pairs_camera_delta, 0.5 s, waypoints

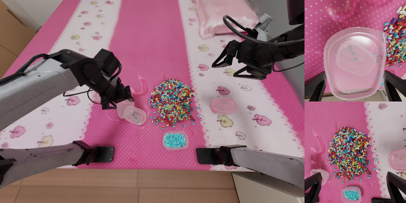R 265 -115 336, -22 4 97, 94 29 20, 97. L -137 8 451, 27 43 86, 93 -37 -10, 88. Camera 552, 0 -40 -92

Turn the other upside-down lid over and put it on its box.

R: position x=+75 y=+18 z=-19 rotation rx=+4.6 ry=+9.8 rz=-11.5 grip=+1 | L: position x=-8 y=+7 z=-2 rotation rx=+6.2 ry=+14.0 rz=+33.1 grip=-5
